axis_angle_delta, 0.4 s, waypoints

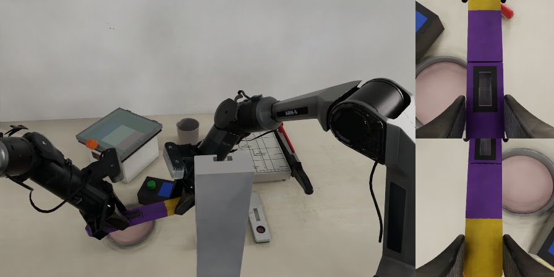R 230 44 71, -19 53 -83, 96 27 -4, 30. L 199 158 77, 9 -49 -87, -96 -26 4, 31. Camera -227 20 603, 78 -7 -62, -9 -100 0

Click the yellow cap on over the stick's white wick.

right position: 0.1 -0.5 -0.1; rotation: -0.04 0.02 -1.00 0.6; gripper: 0.0
left position: -0.1 0.3 0.0; rotation: 0.82 0.03 -0.57 0.6; gripper: 0.0
